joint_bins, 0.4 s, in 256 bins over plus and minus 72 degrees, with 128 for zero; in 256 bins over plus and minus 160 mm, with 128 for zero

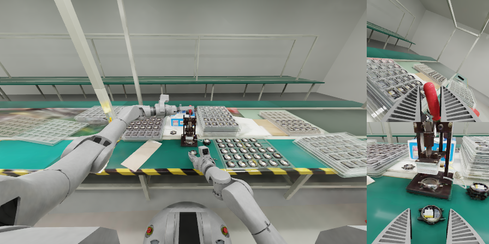R joints -85 -13 -23 -125 14 -40 -18, 421 -52 42, 88 20 -43, 22 -98 0, 66. L joints 21 22 24 -58 -45 36 -54, 582 -25 298, 38 -92 -8, -80 -37 47, 35. Base. Camera -121 25 597, 86 0 -50, 0 -100 0

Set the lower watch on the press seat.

132 128 128 141 128 137 130 141 128 128 128 128 128 128 128 75 128 128 128
